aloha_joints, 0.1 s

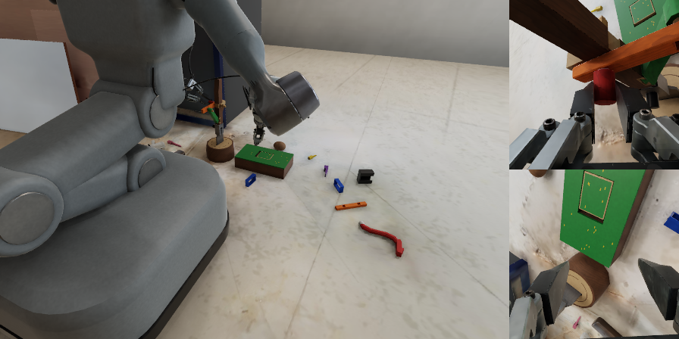R joints -94 43 23 120 134 2 43, 315 -221 193, 44 32 -84, -82 -24 -52, 62. L joints -21 -38 107 -106 -17 -6 -13, 413 42 263, 38 -74 -56, -78 8 -63, 17. Camera -670 -640 755, 76 33 -56, 40 -92 0
[-0.367, -0.665, 1.874, -1.854, -0.301, -0.096, -0.222, 0.17, -1.649, 0.750, 0.406, 2.087, 2.344, 0.038, 0.743, 0.61]

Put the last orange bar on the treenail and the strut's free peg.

[-0.367, -0.665, 1.874, -1.854, -0.301, -0.096, -0.222, 0.00, -1.668, 0.722, 0.418, 2.073, 2.302, 0.052, 0.743, 0.62]
